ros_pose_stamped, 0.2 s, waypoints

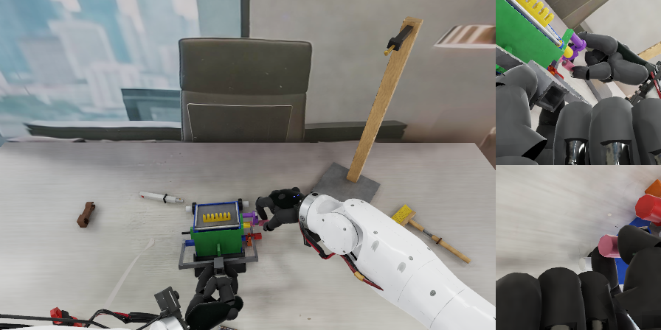R 506 -61 52, -20 65 -73, -98 -11 18, 11, tips -11 -137 188, -4 -152 186, -19 -117 104, -8 -115 99, 5 -116 88. L 373 38 74, 95 10 -31, 11 -99 1, 16, tips -12 142 197, -10 162 189, -13 122 113, 1 121 103, 13 122 90. Camera 90 -16 695, 69 -1 -73, -2 -100 0
right_pose: {position: {x: 0.5058, y: -0.0614, z: 0.0520}, orientation: {x: -0.671, y: 0.644, z: 0.321, w: 0.178}}
right_gripper: {position: 0.0113}
right_thumb: {thumb_x: -0.0112, thumb_y: -0.1371, thumb_z: 0.1882}
right_index: {index_x: -0.0043, index_y: -0.1524, index_z: 0.1859}
right_middle: {middle_x: -0.0191, middle_y: -0.1174, middle_z: 0.1044}
right_ring: {ring_x: -0.0084, ring_y: -0.1154, ring_z: 0.0986}
right_little: {little_x: 0.0048, little_y: -0.1162, little_z: 0.0879}
left_pose: {position: {x: 0.3732, y: 0.0382, z: 0.0742}, orientation: {x: -0.807, y: -0.045, z: -0.589, w: 0.028}}
left_gripper: {position: 0.0161}
left_thumb: {thumb_x: -0.0123, thumb_y: 0.1421, thumb_z: 0.1971}
left_index: {index_x: -0.0100, index_y: 0.1619, index_z: 0.1892}
left_middle: {middle_x: -0.0130, middle_y: 0.1219, middle_z: 0.1134}
left_ring: {ring_x: 0.0012, ring_y: 0.1211, ring_z: 0.1027}
left_little: {little_x: 0.0132, little_y: 0.1220, little_z: 0.0904}

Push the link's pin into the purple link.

right_pose: {position: {x: 0.5057, y: -0.0612, z: 0.0520}, orientation: {x: -0.671, y: 0.644, z: 0.321, w: 0.178}}
right_gripper: {position: 0.0000}
right_thumb: {thumb_x: -0.0114, thumb_y: -0.1370, thumb_z: 0.1883}
right_index: {index_x: -0.0044, index_y: -0.1526, index_z: 0.1861}
right_ring: {ring_x: -0.0085, ring_y: -0.1154, ring_z: 0.0985}
left_pose: {position: {x: 0.3732, y: 0.0382, z: 0.0742}, orientation: {x: -0.806, y: -0.046, z: -0.589, w: 0.028}}
left_gripper: {position: 0.0229}
left_thumb: {thumb_x: -0.0128, thumb_y: 0.1427, thumb_z: 0.1969}
left_index: {index_x: -0.0100, index_y: 0.1619, index_z: 0.1893}
